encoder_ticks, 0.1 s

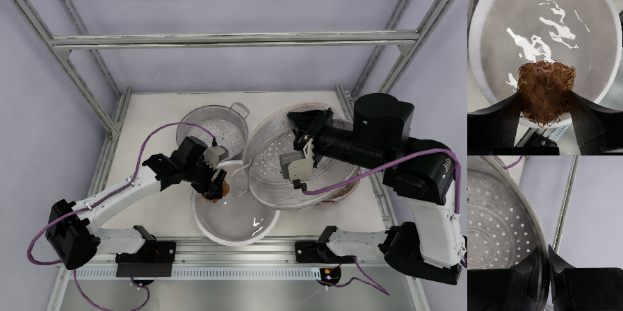R joints 50 67 117 -71 -4 -88, 181 -127 518, 54 76 -35, 26 25 93, 10. L joints -43 71 55 -38 18 -6, 178 66 156, 19 -59 -78, -70 -64 31, 64. Camera -165 -16 953, 51 2 -86, 1 -100 -2
2613,2807,3378,1238,2000,1048,10,1555,2856,2670,1611,2250,1979,64

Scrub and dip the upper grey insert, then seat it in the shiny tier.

2602,2834,3421,1156,2056,1086,0,1437,2877,2605,1763,2086,2000,25
